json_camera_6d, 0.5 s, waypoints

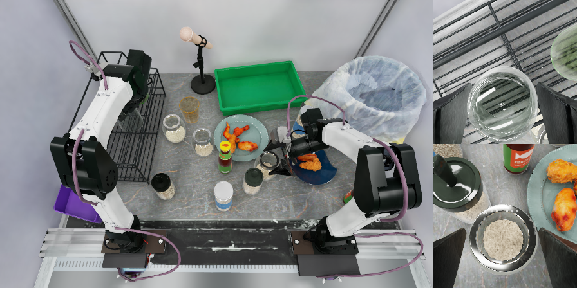R 181 58 838, -87 31 38, -9 -86 50, 85. L -317 -118 819, -66 6 75, 48 -74 48, 72. Camera 860, -3 -50 -87
{"right": {"position": [0.181, 0.058, 0.838], "rotation": [-0.483, -0.399, -0.780, -0.086, -0.864, 0.496], "gripper": 0.085}, "left": {"position": [-0.317, -0.118, 0.819], "rotation": [-0.581, -0.673, -0.458, 0.475, -0.737, 0.480], "gripper": 0.072}}

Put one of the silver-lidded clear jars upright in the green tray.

{"right": {"position": [0.177, 0.064, 0.840], "rotation": [-0.444, -0.437, -0.782, -0.077, -0.851, 0.519], "gripper": 0.086}, "left": {"position": [-0.324, -0.119, 0.821], "rotation": [-0.557, -0.658, -0.507, 0.464, -0.753, 0.467], "gripper": 0.088}}
